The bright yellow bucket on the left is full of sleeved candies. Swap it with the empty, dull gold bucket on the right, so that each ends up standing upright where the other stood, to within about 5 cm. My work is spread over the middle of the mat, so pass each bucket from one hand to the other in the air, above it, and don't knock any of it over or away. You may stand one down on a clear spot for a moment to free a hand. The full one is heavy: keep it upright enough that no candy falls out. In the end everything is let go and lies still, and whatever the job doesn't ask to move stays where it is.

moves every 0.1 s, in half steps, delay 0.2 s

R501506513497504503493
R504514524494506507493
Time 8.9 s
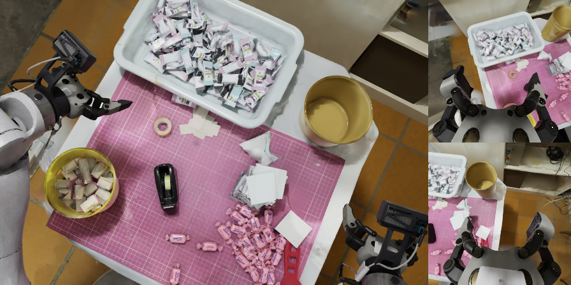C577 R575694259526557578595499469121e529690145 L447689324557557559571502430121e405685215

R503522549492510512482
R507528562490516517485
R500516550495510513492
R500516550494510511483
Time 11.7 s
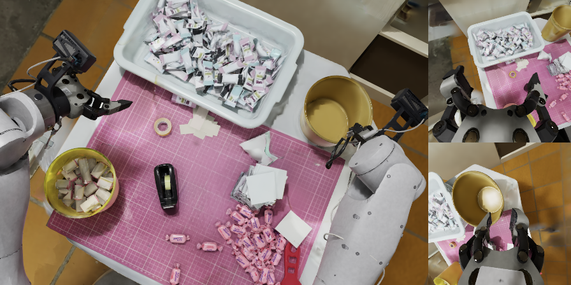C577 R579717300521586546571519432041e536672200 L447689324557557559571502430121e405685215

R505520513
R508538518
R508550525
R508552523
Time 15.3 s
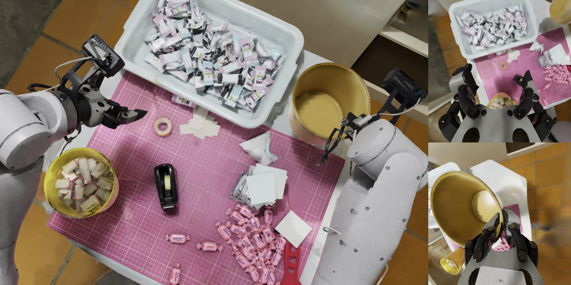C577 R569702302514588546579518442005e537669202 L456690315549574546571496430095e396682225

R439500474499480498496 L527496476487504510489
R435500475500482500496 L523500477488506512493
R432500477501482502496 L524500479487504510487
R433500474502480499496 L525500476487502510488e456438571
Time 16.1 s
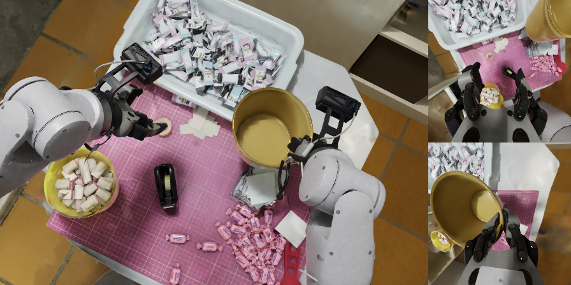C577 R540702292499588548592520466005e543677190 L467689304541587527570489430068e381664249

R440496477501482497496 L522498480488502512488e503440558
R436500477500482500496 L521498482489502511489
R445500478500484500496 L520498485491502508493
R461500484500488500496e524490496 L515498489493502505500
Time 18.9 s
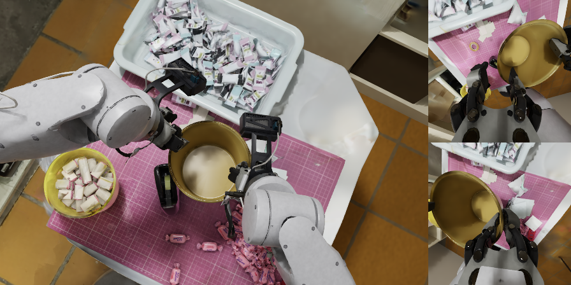C577 R513702282487588546598519493005e559670188 L480694295529596507570483431041e387641270

L505522502
L507520501
L504518500499500498500
L504516500e500490504
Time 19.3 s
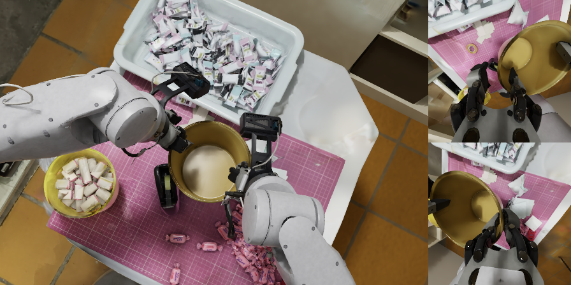C577 R513702282487588546598519493005e559670188 L481699296529596506570483431041e387640271

L504514498e502486506
L502512504
L503512501
L504506498498500501460
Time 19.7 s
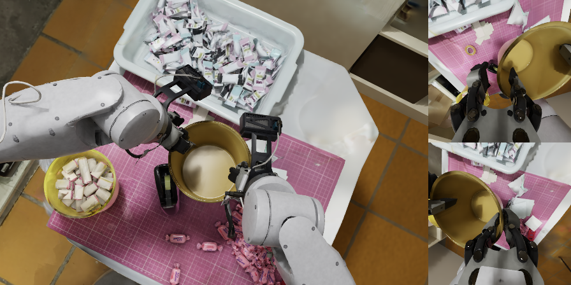C577 R513702282487588546598519493005e559670188 L482702296530595506570482431041e388640271

L501504497498500501460
L502502499500500500473
L500500500500500500492
L498500501500500500495
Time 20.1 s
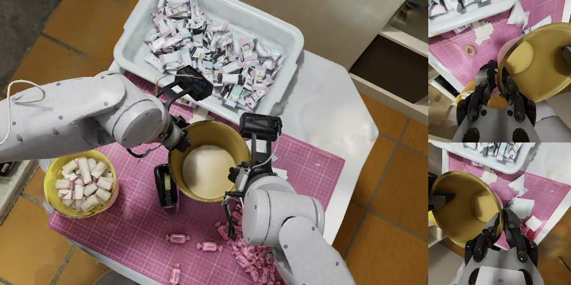C577 R513701282486588546598519493005e559670188 L482703296529595505570482431007e388640272

L498500501500500500495
L498502501500500500496
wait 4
R500500500500498500536
R500500500500498500536
R500500500500500500526
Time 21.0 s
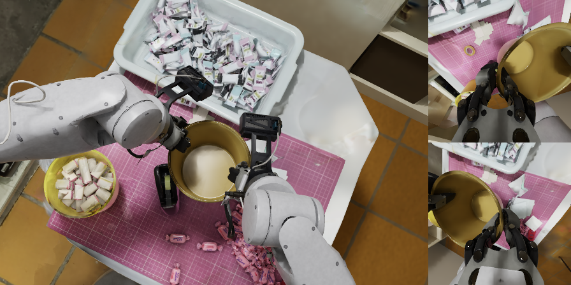C577 R513701282486588546598519493009e559670188 L482703296530595505570482431006e388640271

R500502500500500500507
hold
hold
hold
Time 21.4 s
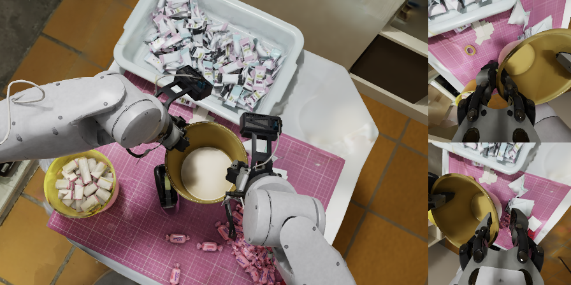C577 R513701282486588546598519493039e559670188 L482704296529595505570482431005e388640271

R500490494
R502478488
R505458481 L486498508
R509446475e546462500 L473498518500498500497
R510448478e549454503 L453500533500494500497
R515458483 L441500540500492500497
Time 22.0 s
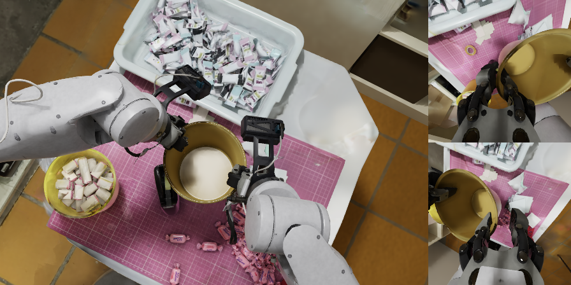C577 R513696278486588545598520493039e561668188 L481703297530595505570482431005e387640271

R509470485 L443500539501492502497
R501484491 L448500535503492501497
R499494498e523472503 L442500538502492499497
Re526466504 L437500540500492500497
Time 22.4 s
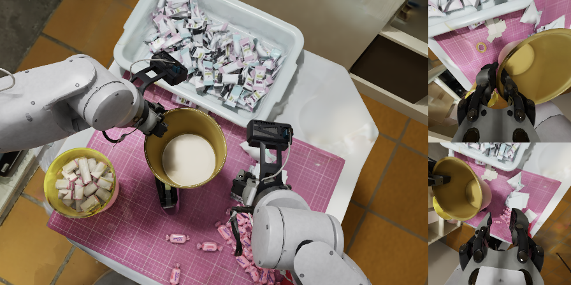C577 R515689275486588546598519493040e568662188 L470703304529595507573482434005e380637269

R507498501 L435498543501492502497
L437498542501492502497
L437500542500492500497
Re516478502 L437500540500492500497
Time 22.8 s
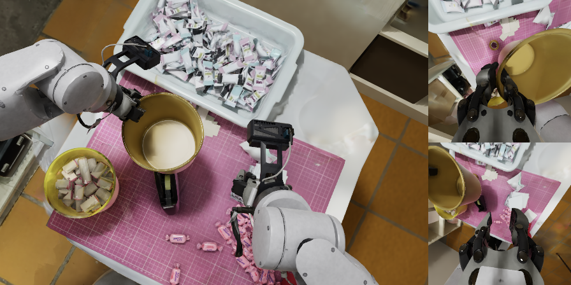C577 R515688275487588546598519493040e571658189 L458703312528595508576483437005e374634265

Re519472503 L435500541501492502497
R507498501 L437498542501492502497
L437504542500490500497
L437508542500490500497
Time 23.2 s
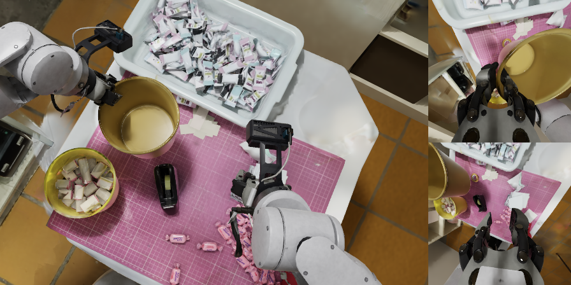C577 R515688275486587546598519494040e573655189 L445703320528596510578483440005e369631263

L437510540501490502497
Re515476500 L442520538501492502497
Re516476502 L445534534500494500497
R506500500 L448540531500494500497
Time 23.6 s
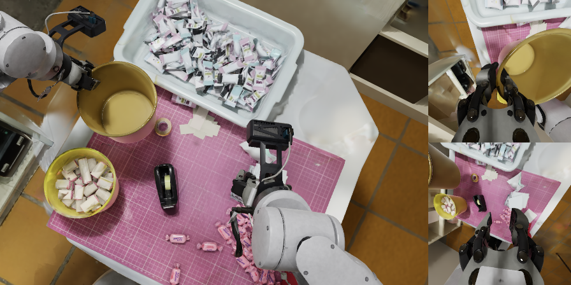C577 R514688275486588546598519493040e573655189 L433705328527596512582484444005e367629261

R500500500 L466554517
L483566507
L492572501
L494572500e518540501
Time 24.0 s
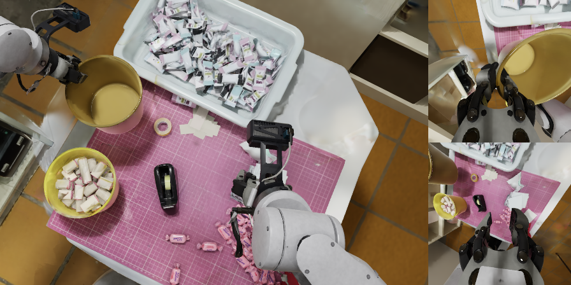C577 R515688275486587546598519494040e575652189 L425714333527595513583484447005e368632261

Re509484501 L496572500e520542500
Re511482500 L499556498
R504500500 L497538499
L498524501
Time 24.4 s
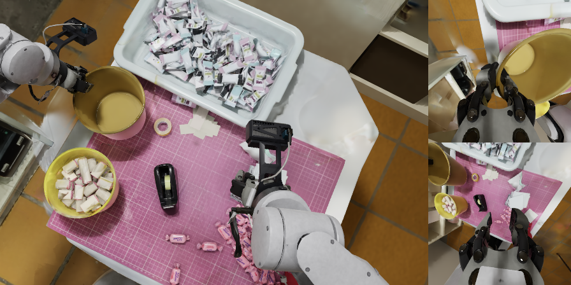C577 R514688275486587546598519494040e575651190 L424728333527596512583484447005e371638262

L497520499
L498510501500500500537
L497504499500500500537
L499504498501500502527
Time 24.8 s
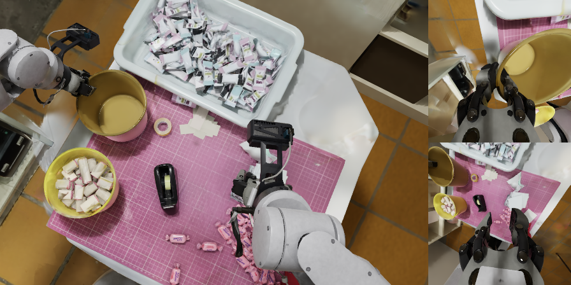C577 R515688275486588546598519493040e576650190 L424733333527596512583484447009e373641262

L499502498501500502509
hold
hold
hold
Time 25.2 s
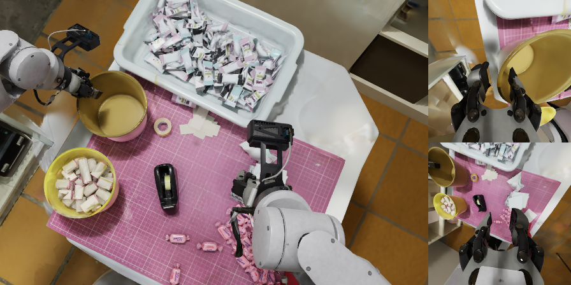C577 R515688275486588546598519493040e576650190 L424733333526596513583484447039e373641262

hold
L496488500
L492476497
L490464498
L492460497
L493462499
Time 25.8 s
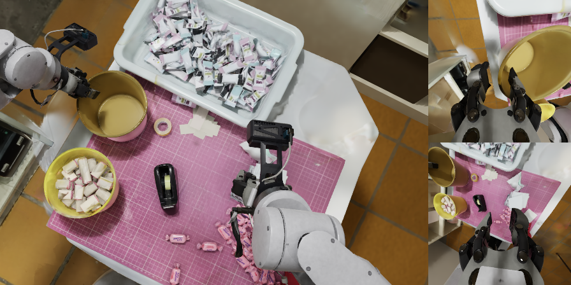C577 R515688275486588546598519493040e576650190 L423731333526596513583485447040e371639261

Re506490500 L496472500
Re506488500 L497476499
L497480499
L498480501
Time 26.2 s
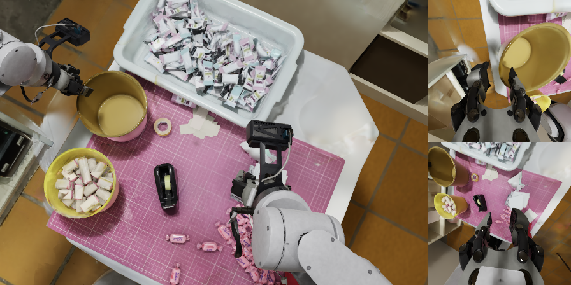C577 R515688275486588546598519493040e576649190 L421724332526596513583485447040e368636260

L498482501
L500484500
L500484500
L500484500
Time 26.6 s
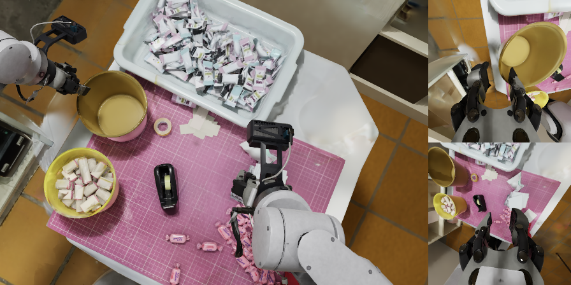C577 R515688275486588546598519493040e576649190 L420721331526596513583485447040e367634260

L499488503
L501494502
L503496501
L503496501
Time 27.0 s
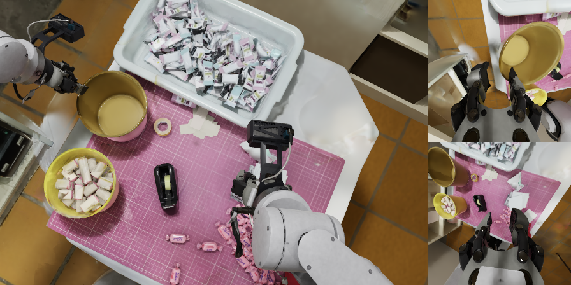C577 R515688275486588546598519493040e577648190 L420719331526596513583485447040e366633259

L503496501
L503496501
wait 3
L493500483499500498500
L487500464497498497500
L477502445
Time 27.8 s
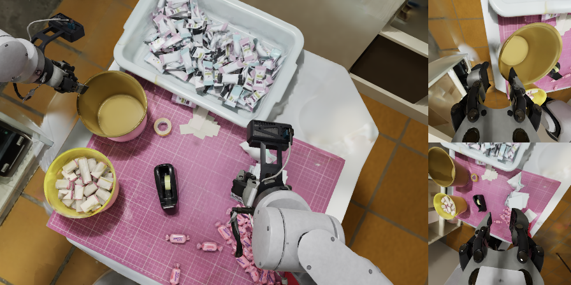C577 R515688275486588546598519493040e577648190 L420719331527596513583484447040e365632258

L476500434499498498500
L474502433497500497500
L473506431495500498500
L472504429
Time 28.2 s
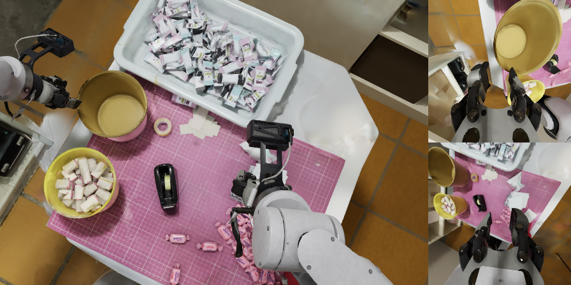C577 R515688275486588546598519493040e577648190 L417718321529595512584481448040e359625253

L471504426497498499500
L480504452
L480504452496500500500
L480500441497500497500
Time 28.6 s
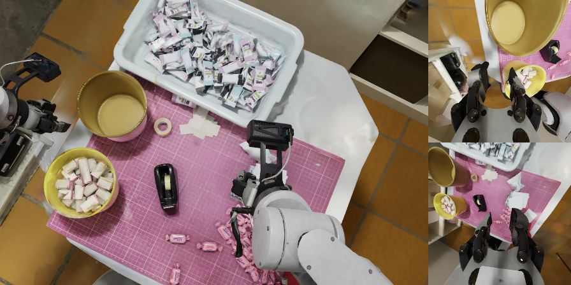C577 R515688275486588546598519493040e577648190 L412718308531595511584479450040e353615247

L475504435497498497500
L481504449
L483504459
L487502464497500499500
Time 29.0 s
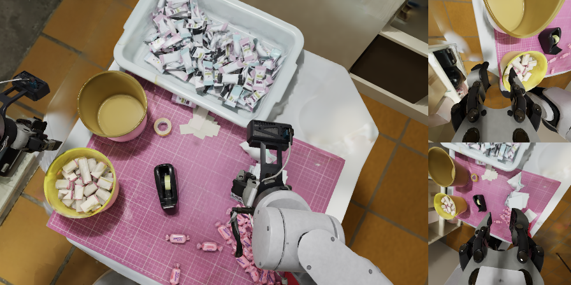C577 R515688275486588546598519493040e577648190 L408718298533594511584476451040e352607243

L488502466
L491502473
L493502479
L494502481497500499500
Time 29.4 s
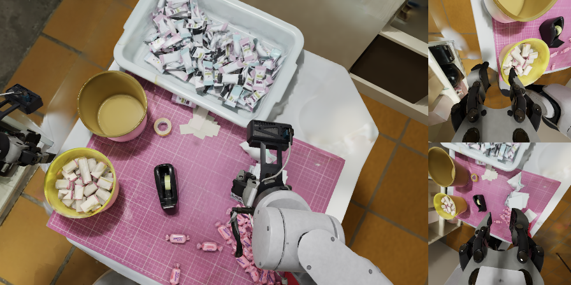C577 R515688275486588546598519493040e577648190 L406718291533594510584476451040e351602241

L493502483
L494502485
L495502483e505484502
L496502484499500498500e505484502
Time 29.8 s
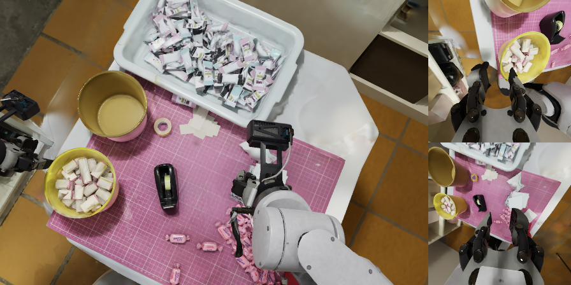C577 R515688275486588546598519493040e577648190 L405718288533594509584475452040e351600240

L496502491
L498502496
hold
hold
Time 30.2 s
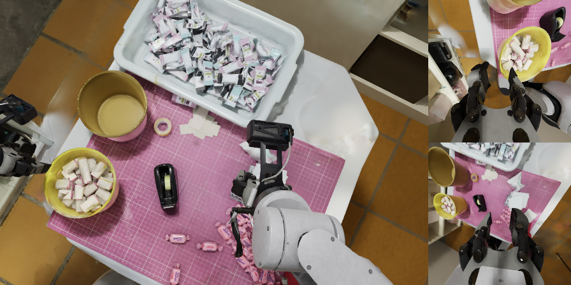C577 R515688275486588546598519493040e577648190 L404718286534594509584474452040e352598240

L504516498
L509532501
L513554501
L518566501
L510542498
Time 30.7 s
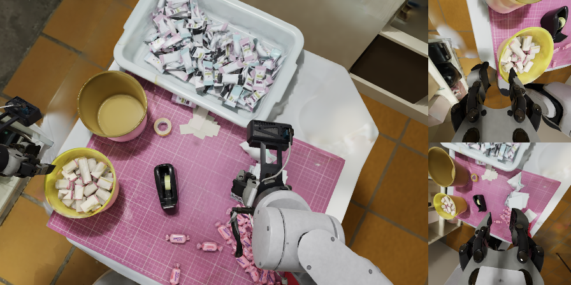C577 R515688275486588546598519493040e577648190 L406722286534593509584474451040e352601241

L504526498
L503526503
L504520498500500500461
L500508500500500500461
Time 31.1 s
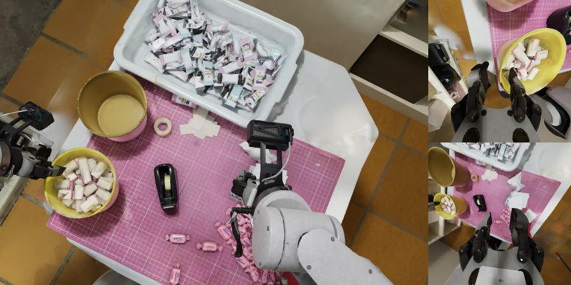C577 R515688275486588546598519493040e577648190 L408730287534593509583474452040e352609244

L496502502501500502474
L496502502501500502493
hold
hold
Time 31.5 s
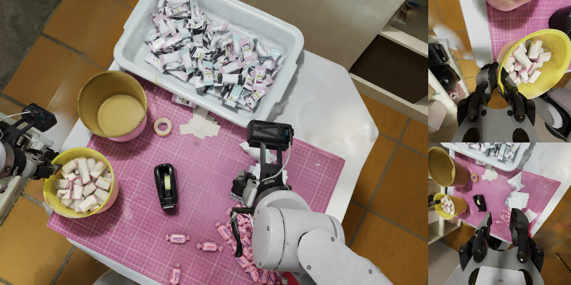C577 R515688275486588546598519493040e577648190 L409732286534594509584474452005e352611245

hold
L500484500
L500466500
L503444503
L504432505
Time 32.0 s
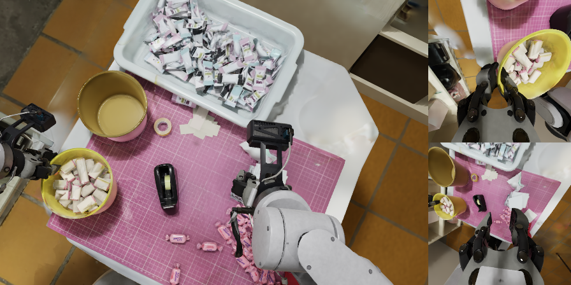C577 R515688275486588546598519493040e577648190 L408730286533594509584475452005e352609244

L506456504
L506484504
L505496502
L505496502
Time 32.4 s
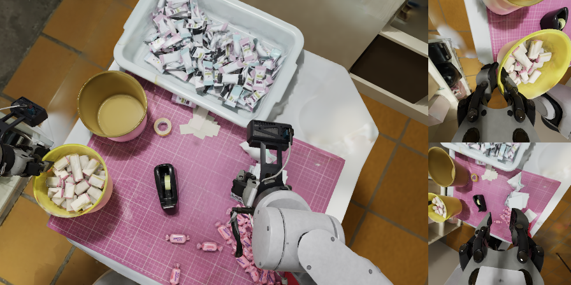C577 R515688275486588546598519493040e577648190 L408721286533594509584475452005e352602242

L505496502
L505496502
L505496502
L503496501
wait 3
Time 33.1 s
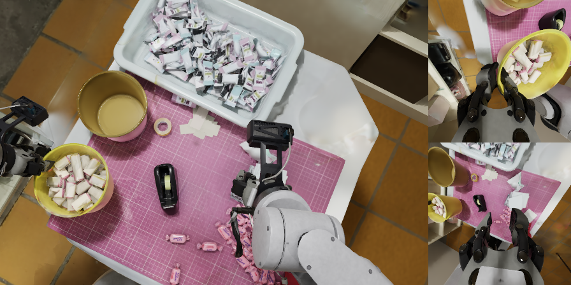C577 R515688275486588546598519493040e577648190 L408721286534594509584475452005e352602241

hold
L500480500
L501458502
L522432506502500504497
L543414508505500507497
L565432509505506502497
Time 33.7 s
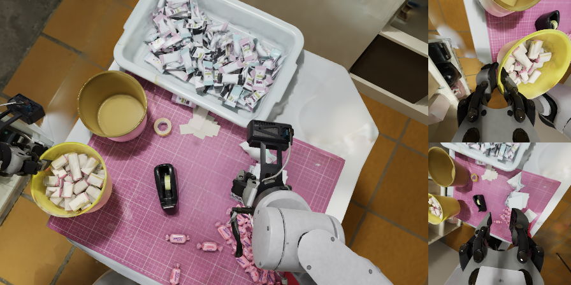C577 R515688275486588546598519493040e577648190 L409715286533594509584475452005e352599240

L569460510502510499497
L572474506499510498497
L549482508502506499497
L551490509502506499497
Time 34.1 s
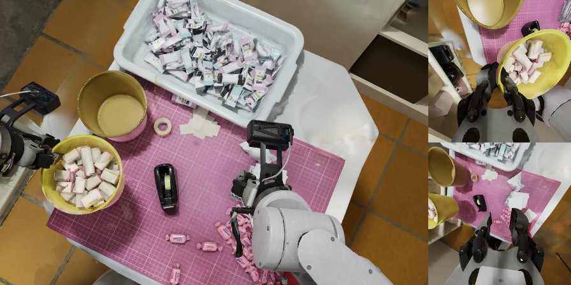C577 R515688275486588546598519493040e577648190 L421703288531595509583478449005e352599240

L560498507500508500497
L577496508501508497497
L550496509
L554496510501506497497
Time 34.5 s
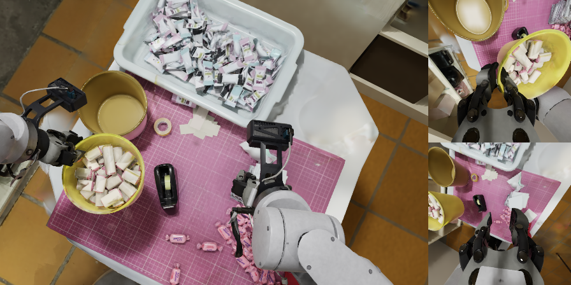C577 R515688275486588546598519493040e577648190 L432702289531595507580478445005e353608245

L561500511502506499497
L578498510501506497497
L551498509
L554496510501504497497
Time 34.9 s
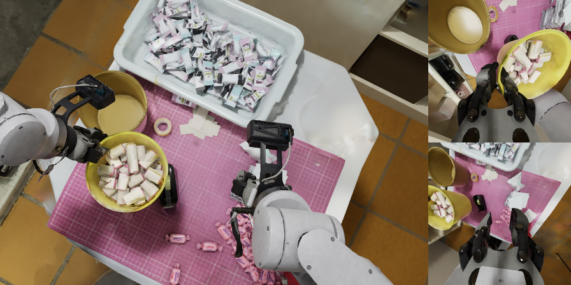C577 R515688275486588546598519493040e577648190 L444702290531595506578478441005e357622251

L561500511500506500497
L577500507499508498497
L551500507
L551498507500504500497e542538521
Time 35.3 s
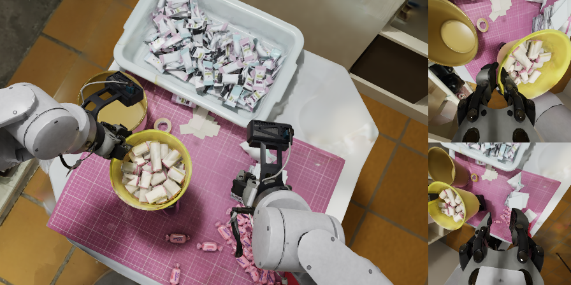C577 R515688275486588546598519493040e577648190 L456701292532595505575478438005e364633257

L560502509500504500497
L572498506501506497497
L551500507
L541500504500502500497
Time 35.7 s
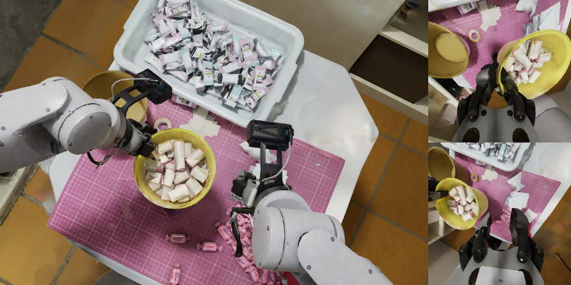C577 R515688275486588546598519493040e577648190 L468701293533594504573478435005e374641262

L535500505498502501497
L530500505500504500497e527494519
L526500504e520488517
L519500505
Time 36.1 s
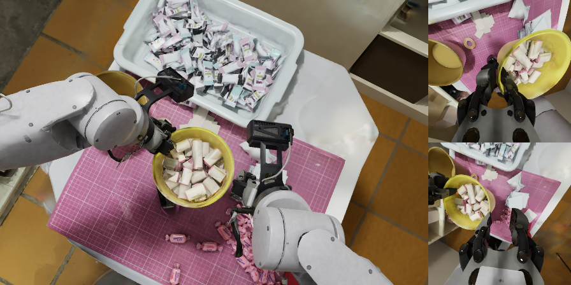C577 R515688275486588546598519493040e577648190 L476701294533594503571477433005e382644266

L517502504
L514502503
L514500503498502501497
L514500503e512488512
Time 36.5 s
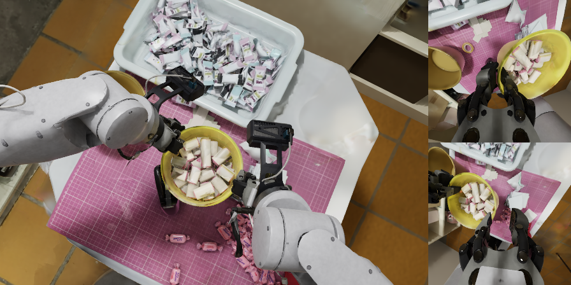C577 R515688275486588546598519493040e577648190 L480701294533594503570478432005e385643268

L514500503e510484513
L505500502
hold
hold
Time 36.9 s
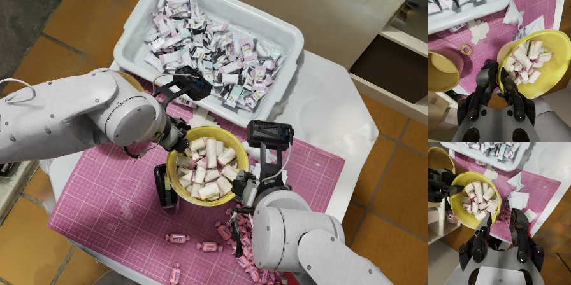C577 R515688275486588546598519493040e576648190 L483701295533594502569477432005e387642270

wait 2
R496518510502500504500
R493536520502500506500
R491530510
R491524508502500504500
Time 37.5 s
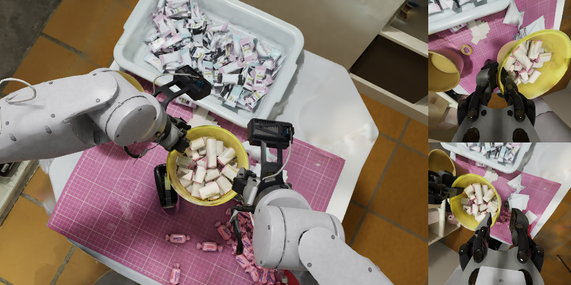C577 R515690277486587548598520494040e576650190 L483701295533594502570477432005e387642270

R491524515
R492528512500500504500
R493522509e483528496
R494518507e483528496
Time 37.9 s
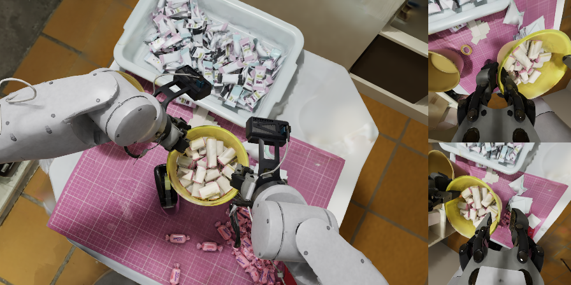C577 R514696279484586549597522494040e574654189 L483701295533594502570477432005e387642270

R492516506502500504500
R492514506
R494514507
R495512509
